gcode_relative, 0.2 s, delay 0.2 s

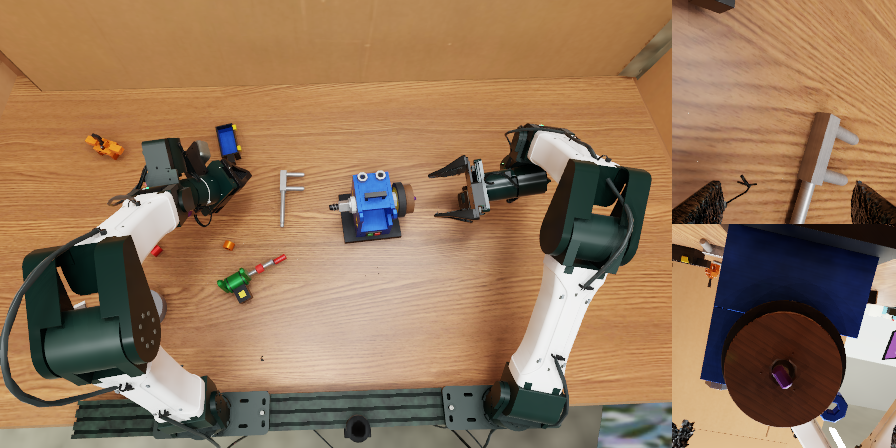R 387 -175 103, -3 96 -27, -97 -9 -22, 72. L 441 228 73, 54 -45 -71, 29 -69 66, 46. Camera 62 39 785, 37 -2 -93, -3 -100 1

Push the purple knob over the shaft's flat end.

T1 G91 G1 X0.0 Y0.0 Z0.0 A0.0 B0.0 C0.0 S73.2
T2 G91 G1 X-5.9 Y21.4 Z-1.8 A7.0 B1.4 C-4.0 S47.4
